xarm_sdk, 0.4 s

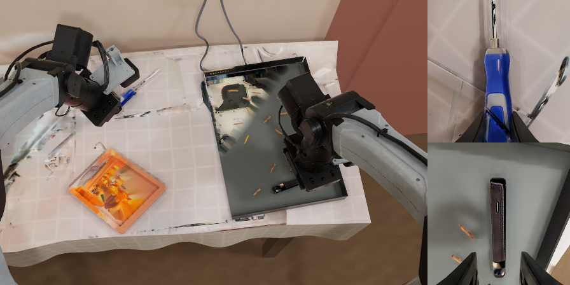R 266 -187 54, -1 0 -100, -94 -34 1, 34. L 429 186 18, 26 -29 -92, -73 -68 1, 19. Camera 4 -4 859, 38 -2 -93, -1 -100 2
right.set_servo_cartesian([266.0, -187.5, 54.3, 179.5, 0.2, -70.2])
right.set_gripper_position(294)
left.set_servo_cartesian([429.0, 185.5, 17.6, 179.5, -23.0, -46.8])
left.set_gripper_position(166)

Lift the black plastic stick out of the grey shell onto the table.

right.set_servo_cartesian([270.9, -200.5, 37.7, 179.2, 0.0, -69.2])
right.set_gripper_position(286)
left.set_servo_cartesian([429.3, 186.6, 17.5, 179.2, -23.3, -46.6])
left.set_gripper_position(343)
